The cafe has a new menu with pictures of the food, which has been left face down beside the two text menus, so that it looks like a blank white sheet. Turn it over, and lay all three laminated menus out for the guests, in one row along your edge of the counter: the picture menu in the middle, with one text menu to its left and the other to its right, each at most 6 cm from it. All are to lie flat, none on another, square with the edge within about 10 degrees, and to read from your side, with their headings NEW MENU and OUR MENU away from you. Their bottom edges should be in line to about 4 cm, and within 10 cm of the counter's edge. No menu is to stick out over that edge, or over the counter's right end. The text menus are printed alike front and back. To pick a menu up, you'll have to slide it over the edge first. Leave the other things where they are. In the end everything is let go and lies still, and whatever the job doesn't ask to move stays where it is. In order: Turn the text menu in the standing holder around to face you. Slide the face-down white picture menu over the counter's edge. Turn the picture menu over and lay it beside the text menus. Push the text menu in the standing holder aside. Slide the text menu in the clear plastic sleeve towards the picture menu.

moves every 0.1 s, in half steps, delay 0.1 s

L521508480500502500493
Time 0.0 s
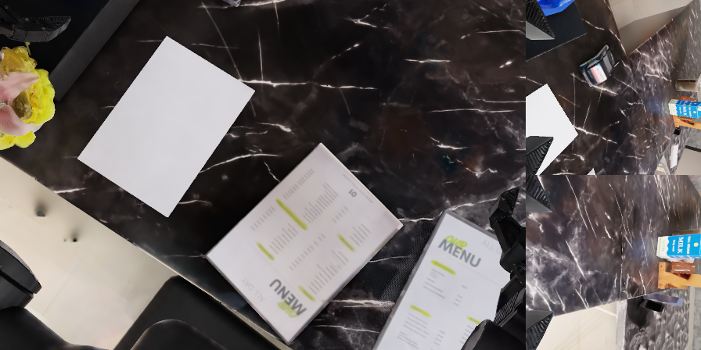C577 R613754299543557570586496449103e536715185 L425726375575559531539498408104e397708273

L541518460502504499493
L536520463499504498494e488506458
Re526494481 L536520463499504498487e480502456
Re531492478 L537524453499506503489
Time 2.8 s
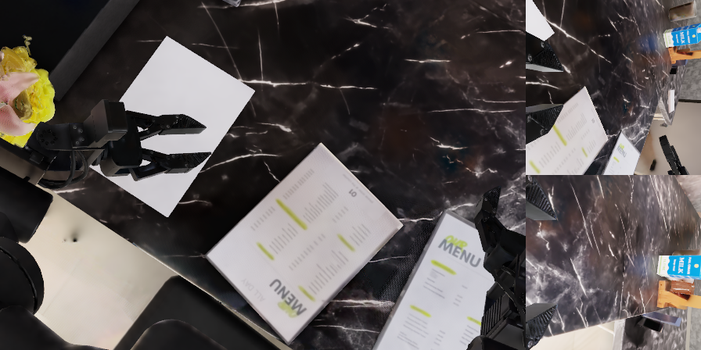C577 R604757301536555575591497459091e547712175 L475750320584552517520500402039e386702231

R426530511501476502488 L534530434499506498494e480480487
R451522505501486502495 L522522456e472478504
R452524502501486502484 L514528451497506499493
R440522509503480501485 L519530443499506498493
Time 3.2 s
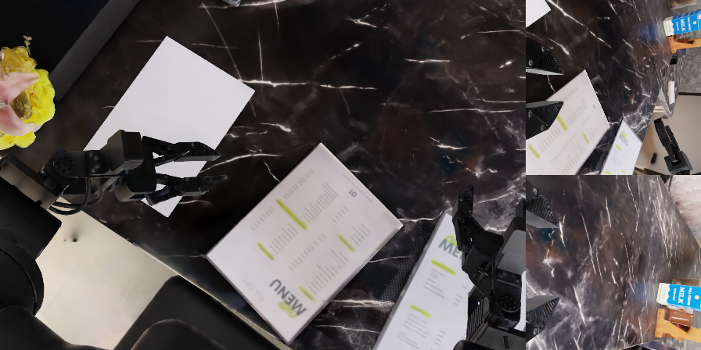C577 R593760303525554580596498471076e547711173 L481754311585551515517501401032e383699229

R428530510501476502488 L524536433497506499495
R448524504499484503495 L517526452e480484503
R451522505501486502484 L515524453497504499493e478484509
R440522509503482501484 L517530440500508500494
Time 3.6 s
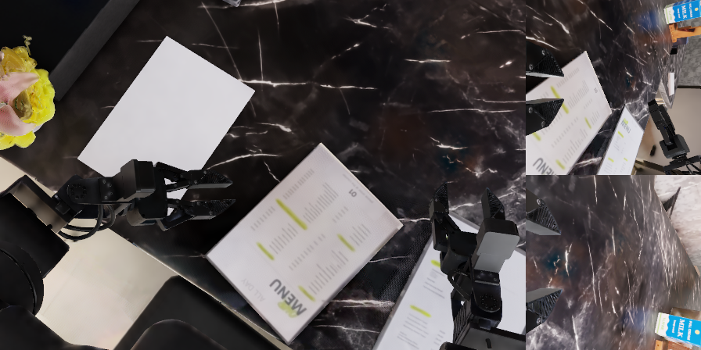C577 R581764306514553584599499485062e547711172 L485759301586550513515500401025e382697227

R428530510502478503488 L520536431500506500495
R451524505501484502495 L514526451
R454520505501486502483 L515524453497504499493e490494506
R443520510503480501484 L520528445499506498494e489494509
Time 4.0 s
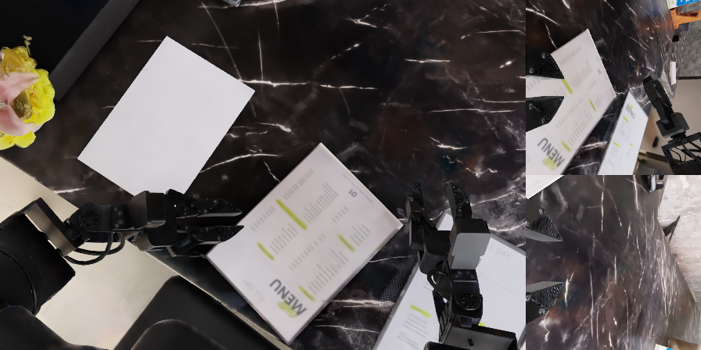C577 R569768308502551586600499498047e546711172 L488764291586550510511501401019e381695226

R430526513503478501488 L520534431499508498495
R453520508501486502500 L514526451
R450518507502486503484 L515526453497502499495
R443520510504482502484 L520528445499504498495e500502504
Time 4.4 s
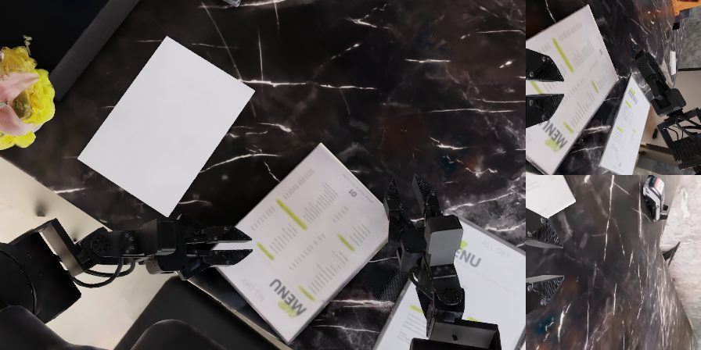C577 R558772310490550586599499512032e546712175 L492769280587549507508500400014e380695226

R430526513502478503488 L525532435499506498500e500504507
R454518510501486502495 L516522454
R459518509503486501488 L517524459499504498500
R449526508503482501489 L517532456
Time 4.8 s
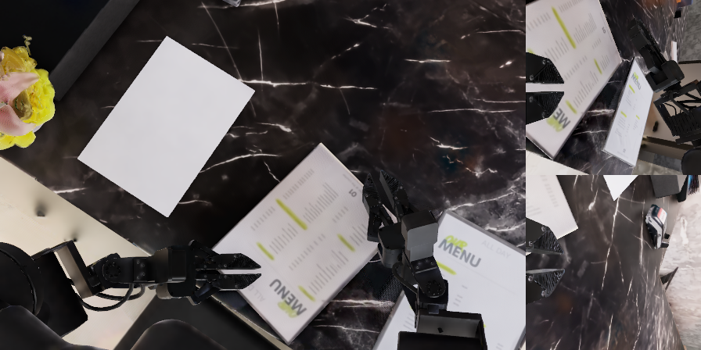C577 R546775312478548585597500525017e546712179 L496774270588548504505500400009e381696227

R446532508501482502492 L519538451499504498500
R467520507501490502500 L515524467e505510516
R489524505 L509526487e503512524
R497530502 L504530495
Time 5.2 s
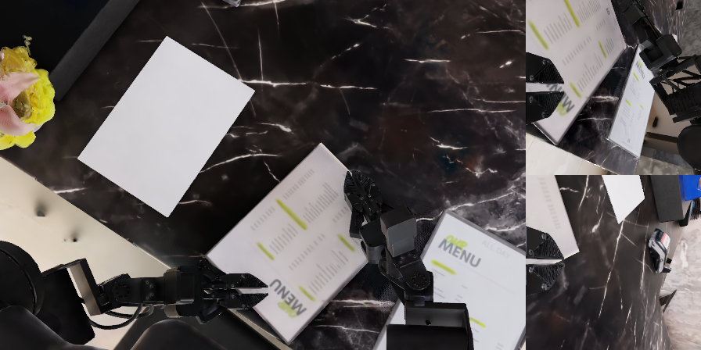C577 R537780314469547582593499536004e544713184 L498780263588547503503500400009e383698227

R497532499499500503500 L502532496
R500526500 L504524500
R504516500 L504516500
R504514500 L503512501e502508518
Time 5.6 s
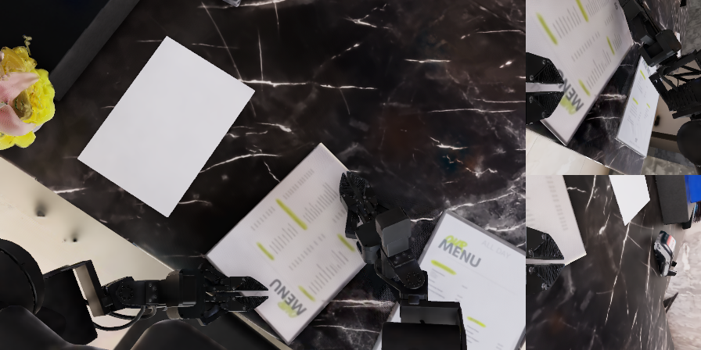C577 R535786314468547582593500537004e543713187 L498786262588547502503500400009e385700230

R506512499e514494510 L503512501e498506520
R506514499e515494509 L500512500
R511512498 L501510502
R509510499 L501510502
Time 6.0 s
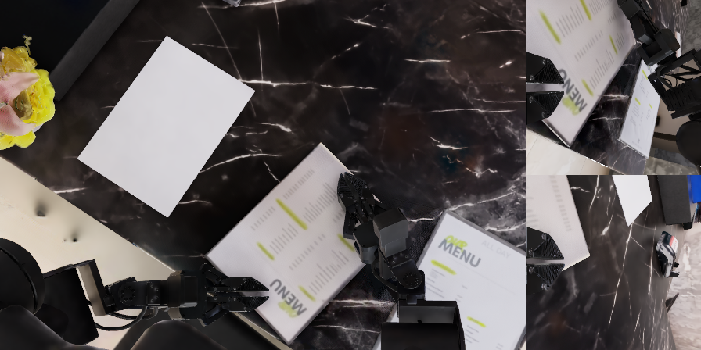C577 R535788314467547582593500537004e544712189 L499788262588547502503500400009e385702232

R508514497 L498512501
R508516495 L497514499
R509516492 L494514499
R508516490 L493514497
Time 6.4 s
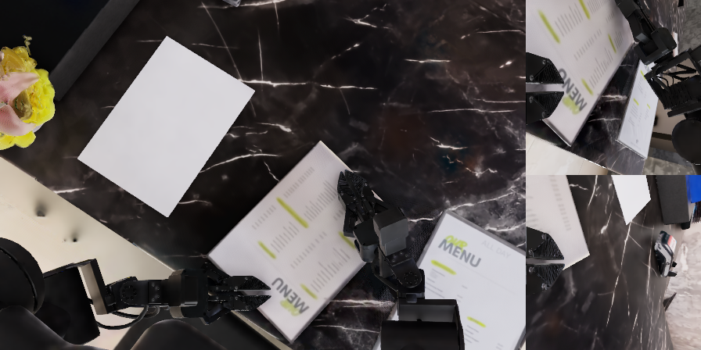C577 R535788316467546583593500537004e544712191 L500788263589546502502500400009e386702233

R510516489 L493514497
R510516489 L493514497
R509516487 L493514497
R509516487 L493514497
R509516487 L493514497
R509516487 L492514498
R509516487 L492514498
R509516487 L493514497
R509516487 L493514497
R509516487 L492514498
R509516487 L492514498
R510516486497502499500 L487514501
R515516486 L481514507
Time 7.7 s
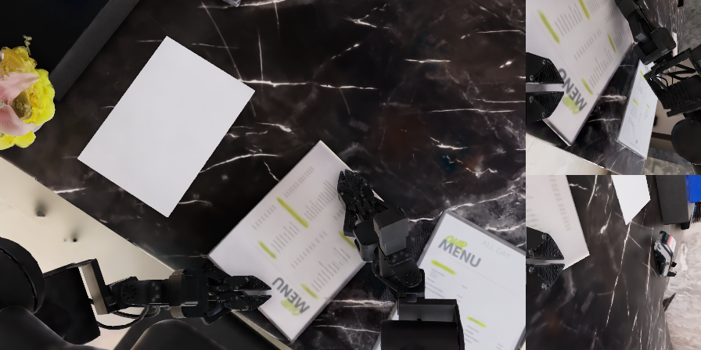C577 R535788316467545583593499537004e544712191 L500788263589545502503500400009e386702233

R520518483496500500500 L471514518
R523516481496498500500 L463514528
R529518475496496498500 L457514536500502504500
R530518472 L453514541
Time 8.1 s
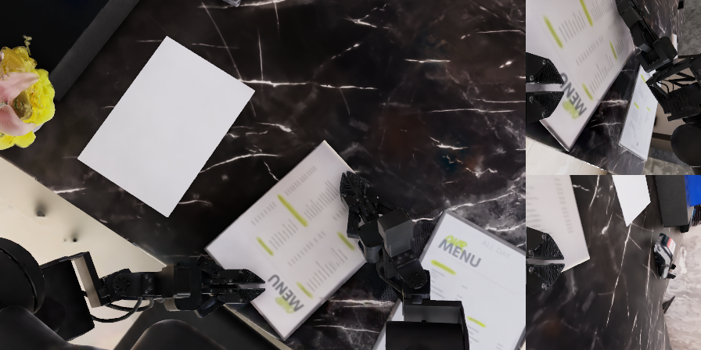C577 R536788315465545582592500540004e545712192 L496788266589545502502500400008e384702235

R530518469494498499500 L455514545
R528518466496496500500e525490491 L459514544
R531518462494496499500e526490489 L464514544500502504500
R528518461496496498500 L466514545
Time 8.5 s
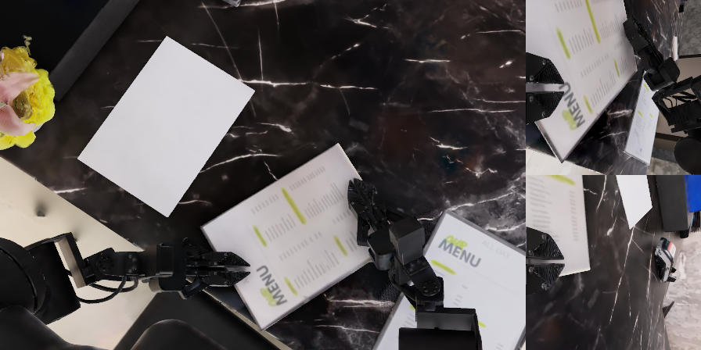C577 R539788311461545581590500543004e548711191 L490788274589545501501500400008e382701239

R524518459496498498500 L469514545
R523518457494498499500 L471512544
R521518454496498500500 L473512543500502504500
R520518452496498500500 L475512544
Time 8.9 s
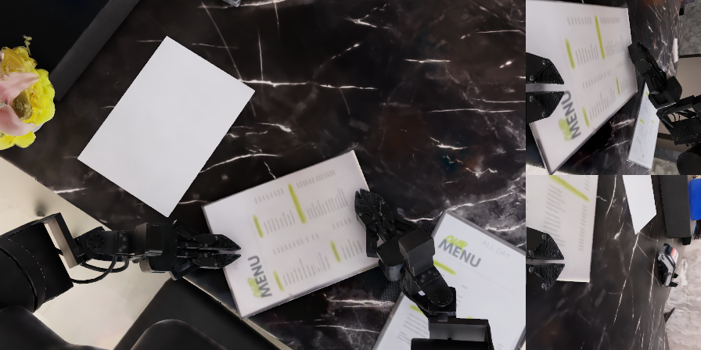C577 R542788306459545579588499547004e551710188 L486788281589545499499500400008e381701244

R518518449496498500500 L481512545
R515518448494498499500 L483512544500502504500
R512518448494498499500 L486512542
R509518447496498500500 L488510545e511508517
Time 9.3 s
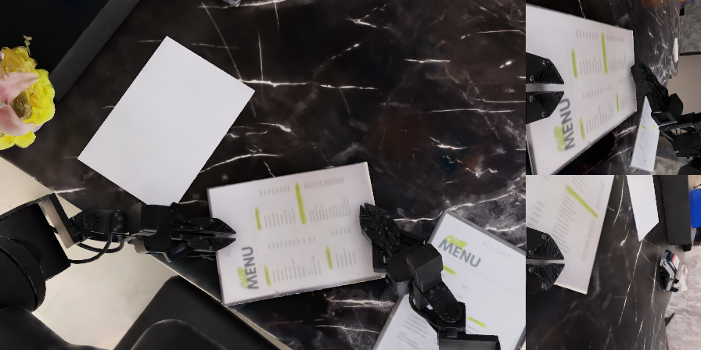C577 R544788299456545578587499550004e553709184 L484788288589545498497500400008e382702248

R507518446496498500500 L492510543
R506518445496498500500 L494510544499500503500
R501518445494496499500 L496510543
R499518446494498499500 L496510543500502504500
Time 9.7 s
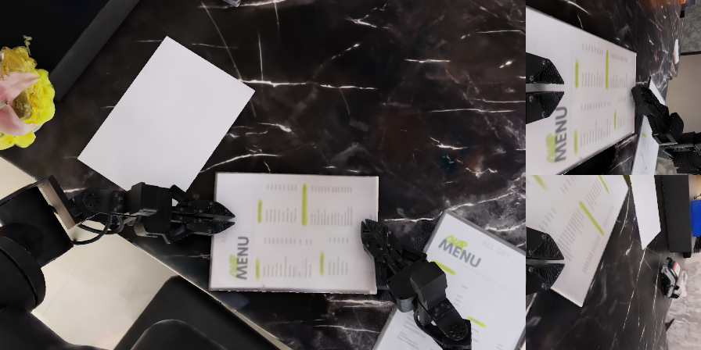C577 R544788292454545577585498552004e554708179 L484788296589546496496500400008e383703252

R501518460 L495510526
R498518463494500501500 L497510525
R498518463 L499510522
R498518463496498500500 L500510523499500503500
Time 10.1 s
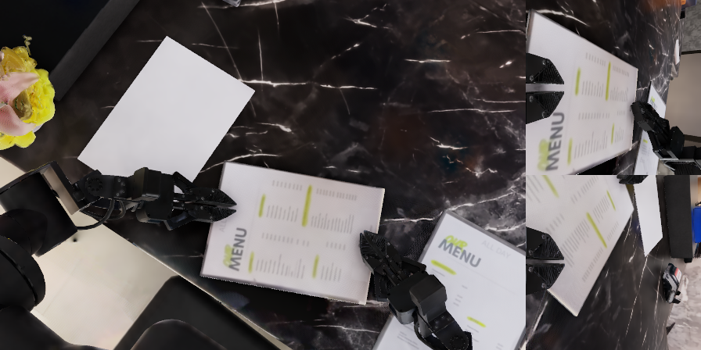C577 R543788286453545576584499554004e555708174 L485788302589546496495500400008e385705255

R499518468 L498510515
R499518472 L497510514
R499516472 L497510511
R498516471 L497510511499502503500
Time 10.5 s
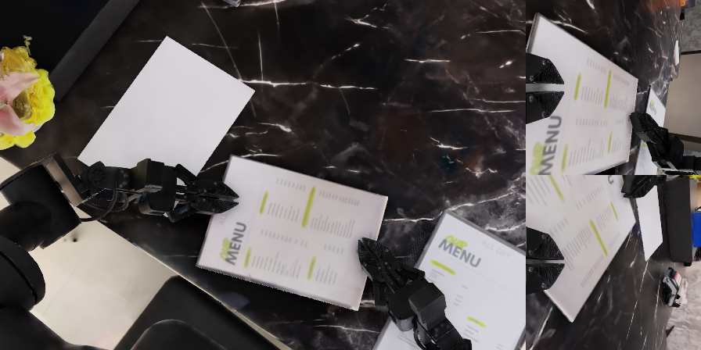C577 R542788284452545575584498555004e555707173 L485788304589546495495500400008e387705257

R499516475 L496510509
R500516477 L496510509
R500516477 L496510509
R501516478 L496510505
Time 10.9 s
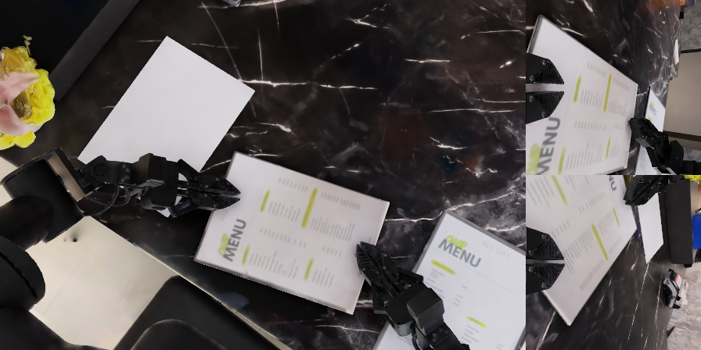C577 R541788282452545575584498555004e555707171 L486788306589546494493501400008e388706259

R502516480 L495510503
R503516482 L493510500
R504516483 L493510500
R504516483 L493510500
R504516483 L493510500
R502516485 L493510500
R504516483 L493510500
R504516483 L493510500
R504516483 L493508500
R504516483 L493508500
R504516483 L493510500
R504516483 L493510500
R502516480 L497510507
R500516477496500500500 L500510512
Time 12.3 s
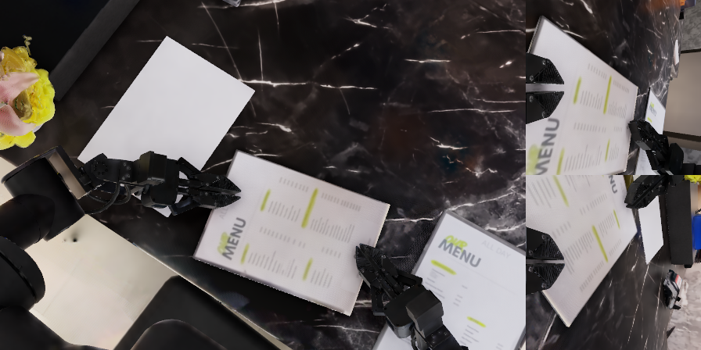C577 R541788282452545575584498555003e555707170 L486788307589546494493501400008e388706260

R494516468 L508510521
R492516460 L514510527499502503500
R485516453 L523510533
R479516452 L528510537
